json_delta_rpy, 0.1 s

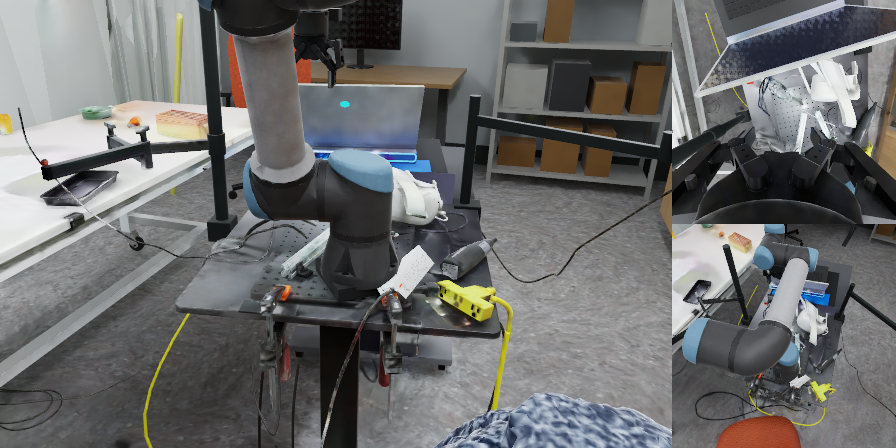R 337 -14 320, 3 -1 -100, -63 -77 -1, 85. Camera -928 379 534, 87 -31 -39, -34 -94 0

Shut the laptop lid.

{"arm": {"position": {"x": 3.6, "y": -4.0, "z": -2.3}, "rotation": {"roll": 0.0, "pitch": 0.0, "yaw": 1.0}}}
